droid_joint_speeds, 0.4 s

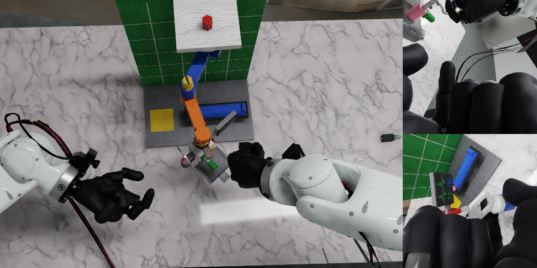R joints 13 -26 -34 -128 -77 -25 11, 375 -154 217, 32 -42 -85, -35 -89 30, 15, tips -9 -144 194, -1 -158 184, -30 -137 94, -13 -136 82, 2 -128 80. L joints 19 -27 10 -98 132 41 73, 325 91 241, 54 -77 -34, -82 -57 -1, 24, tips -32 151 185, -21 172 180, -29 139 86, -18 136 76, 1 130 70. Camera 165 -24 1124, 29 0 -96, -2 -100 0

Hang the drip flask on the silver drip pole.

[-0.07, -0.12, 0.18, -0.10, 0.08, -0.10, -0.05, 1.00, 0.000, 0.000, 0.000, 0.000, 0.000, 0.000, 0.000, 0.000, 0.000, 0.000, 0.000, 0.000, 0.000, 0.000, 0.000, 0.00, 0.00, 0.00, 0.00, 0.00, 0.00, 0.00, 0.70, 0.000, 0.000, 0.000, 0.000, 0.000, 0.000, 0.000, 0.000, 0.000, 0.000, 0.000, 0.000, 0.000, 0.000, 0.000]
